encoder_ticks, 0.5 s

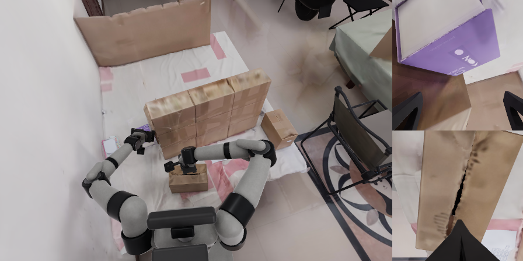R joints -84 34 -89 -121 32 59 -39, 313 -12 190, -2 5 -100, 98 19 -1, 0. L joints -51 41 -62 -78 -106 -23 -28, 607 238 121, 72 10 -69, 9 97 23, 86. Camera -116 -43 1228, 54 -3 -84, -9 -100 -2
1095,2432,1036,674,2413,2719,1600,0,1471,2519,1344,1158,836,1786,1735,86

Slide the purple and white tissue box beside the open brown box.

1095,2432,1036,674,2413,2719,1600,0,1502,2536,1402,1126,800,1754,1725,87
